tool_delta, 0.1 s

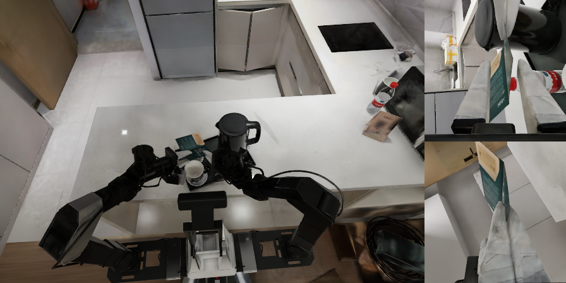R -41 736 418, -64 30 71, -8 89 -45, 1. L -106 711 392, 77 35 54, -9 89 -44, 29. Camera 1022, -2 84 54, 100 2 0

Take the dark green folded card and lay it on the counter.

R508496463501501500499 L496505476500495490510
